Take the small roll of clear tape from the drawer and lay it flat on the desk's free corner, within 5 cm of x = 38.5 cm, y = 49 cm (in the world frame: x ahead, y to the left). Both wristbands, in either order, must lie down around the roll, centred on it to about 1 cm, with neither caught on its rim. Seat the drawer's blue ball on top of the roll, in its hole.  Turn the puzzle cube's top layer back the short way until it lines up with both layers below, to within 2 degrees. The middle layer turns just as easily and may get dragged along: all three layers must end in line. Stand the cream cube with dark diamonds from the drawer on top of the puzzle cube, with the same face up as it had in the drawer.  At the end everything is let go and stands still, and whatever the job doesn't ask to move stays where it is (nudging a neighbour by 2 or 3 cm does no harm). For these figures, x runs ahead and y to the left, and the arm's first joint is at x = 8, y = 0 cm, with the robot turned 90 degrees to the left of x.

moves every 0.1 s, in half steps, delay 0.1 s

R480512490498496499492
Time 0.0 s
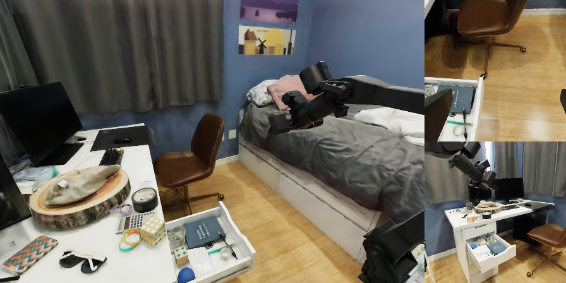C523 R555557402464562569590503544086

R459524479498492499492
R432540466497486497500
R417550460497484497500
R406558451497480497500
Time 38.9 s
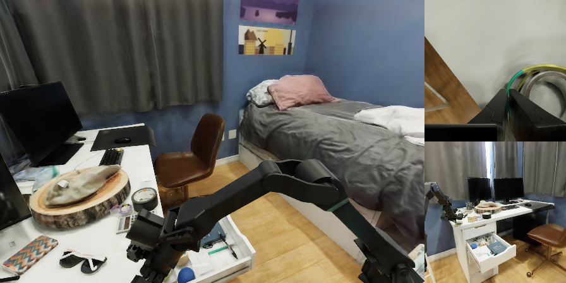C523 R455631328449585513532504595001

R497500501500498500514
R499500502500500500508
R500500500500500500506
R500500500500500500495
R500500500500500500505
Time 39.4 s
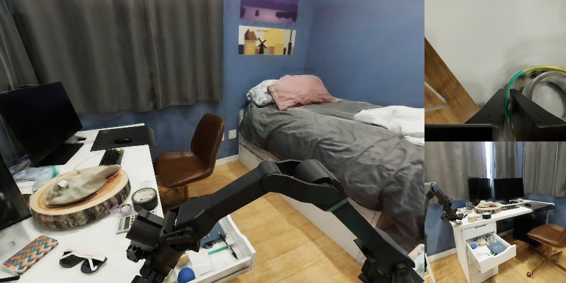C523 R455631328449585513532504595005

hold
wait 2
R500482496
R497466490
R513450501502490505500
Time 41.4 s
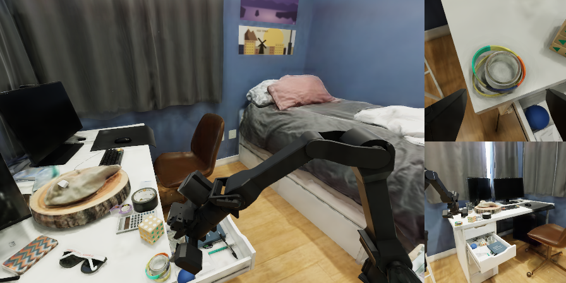C523 R471617337434575497499503600066

R534560555482506475500
R530582564476508473500
R525594566476508473500
R515604564477506476500
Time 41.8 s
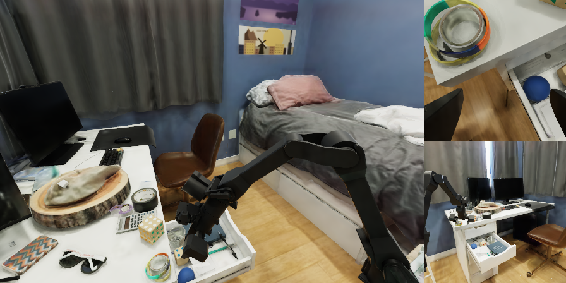C523 R477631348447584489506517598069

R507606563481506477500
R496608559482506480500
R492608553484504481500
R489600547487504484500
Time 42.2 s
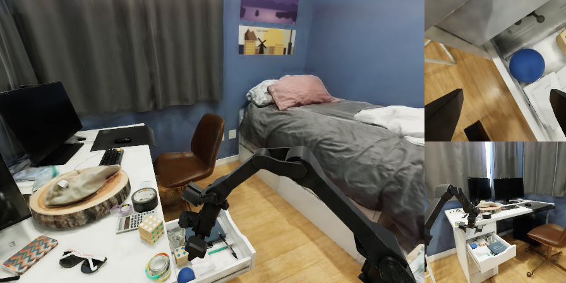C523 R479653360461590479514528595069

R489592543488504487500
R489568532491502490500
R493546523494502493500
R497522512
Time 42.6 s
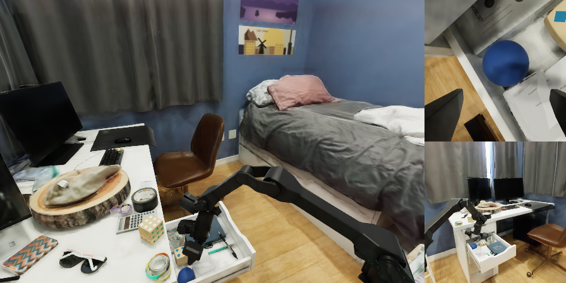C523 R477670368468591473519534592069

R497506503
hold
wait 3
R493516495
R489532489498498499500
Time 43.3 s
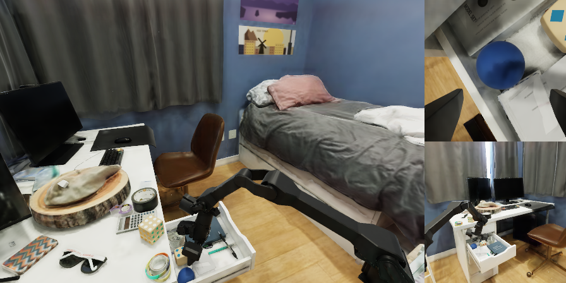C523 R477672368469591473520534592069

R483554484
R476566479
R480558481
R486542486
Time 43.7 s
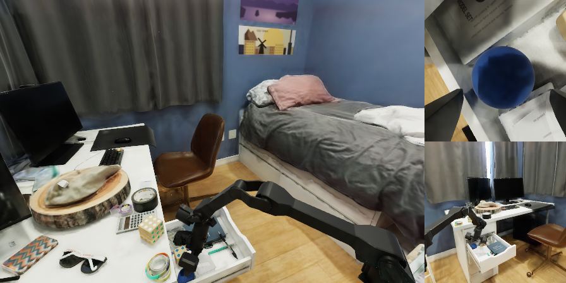C523 R473683365469591472519535592069

R491522494
R494512498
R498506499498500499472
R500502500498500499472
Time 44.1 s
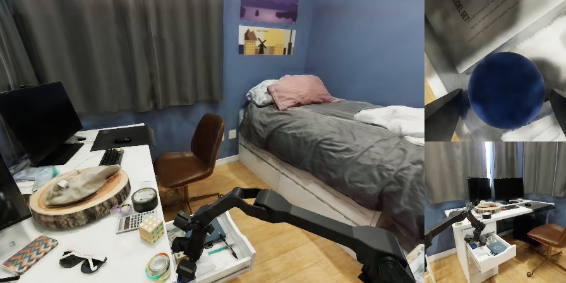C523 R471687363469591472519535592062

R501500503500500500486
R500500500500500500493
R500500500500500500493
R499500502500500500493
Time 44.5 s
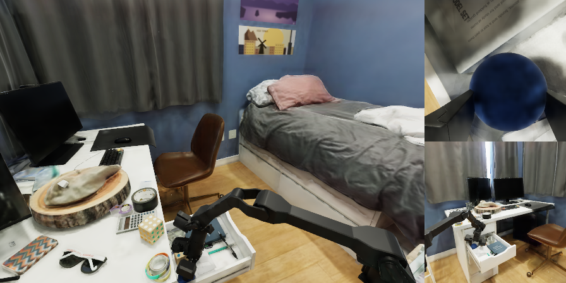C523 R471688363470591471519536592048

hold
hold
hold
hold
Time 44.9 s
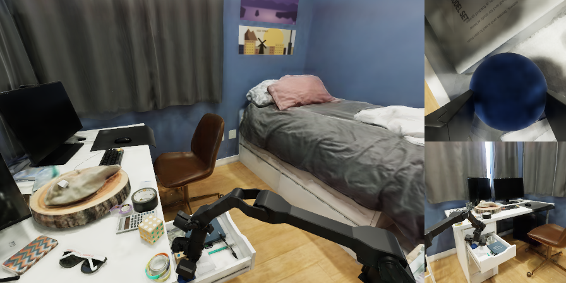C523 R471688363470591471519536592048

R501482503
R501464509
R522440520502504501490
R543424528506508502490
R578428532509514504490
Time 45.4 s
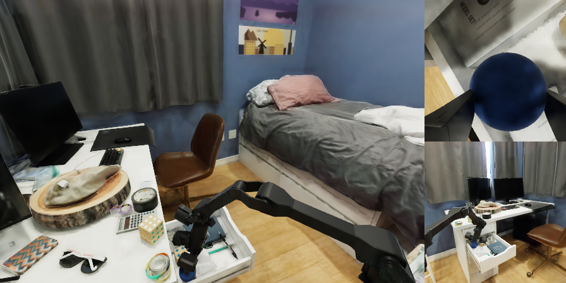C523 R474679366469591472520535591048

R600434534511518505504
R609430525513518505500
R604420521513516505490
R581402503516508504490
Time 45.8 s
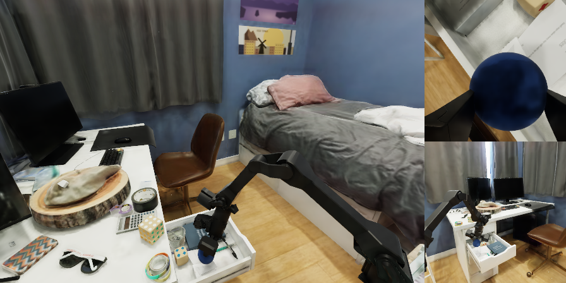C523 R493664372464592483530529591047

R562390486516502504490
R522382466518492503504
R496382451515486500500
R463388437514480497490
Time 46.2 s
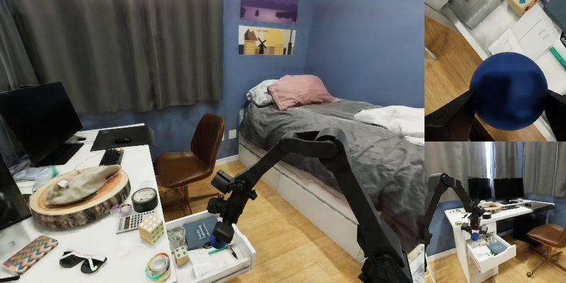C523 R502642368461592493529519594047

R447396435512476496490
R435404432512474496490
R428410432510474496504
R431420437509476495500
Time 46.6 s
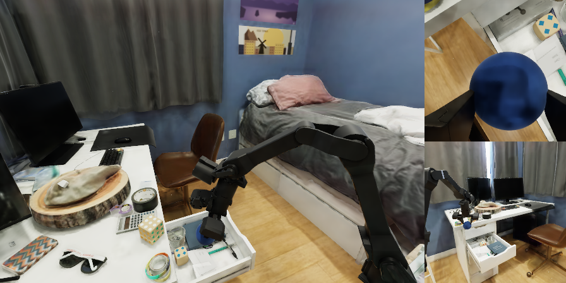C523 R491622355465593495512510599047

R433426441509478495500
R451444456506484496490
R465460469503488497490
R484482487503494499504
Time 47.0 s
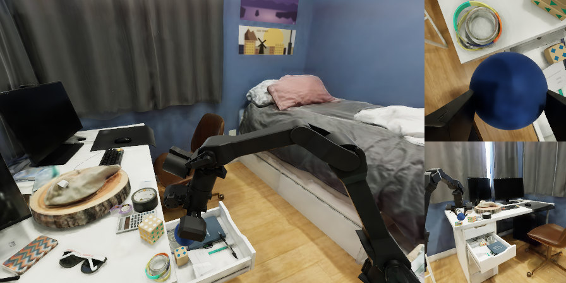C523 R479609344468595495499505600047

R494492493
hold
R501500503500500500490
hold
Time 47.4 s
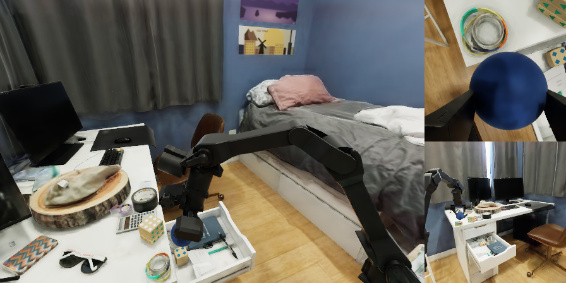C523 R477608343469595495497504600047

hold
R501498498500500500504
R501500498
hold
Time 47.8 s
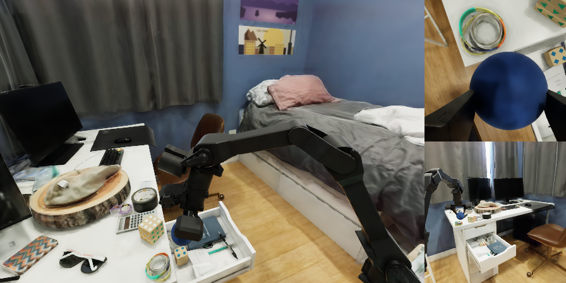C523 R477608343469595495497504600047

hold
R500502500500500500490
R485504494500498500490
R470506488500496500504
R448512479502494501500
